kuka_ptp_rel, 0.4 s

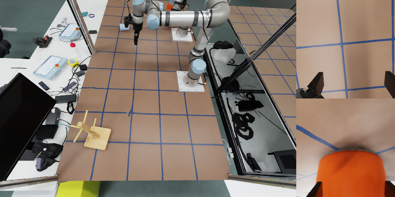R joints -22 -62 98 -78 -76 11, 33 -803 81, 48 57 -66, -77 64 0, 88. L joints -93 -93 -91 -80 90 0, 532 211 317, 9 -1 -100, -7 -100 0, 89. Camera 464 1126 1010, -4 -48 -88, -100 -1 5

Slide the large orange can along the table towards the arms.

R: PTP_REL {A1 0.88, A2 -1.84, A3 2.64, A4 -1.15, A5 0.15, A6 0.46}
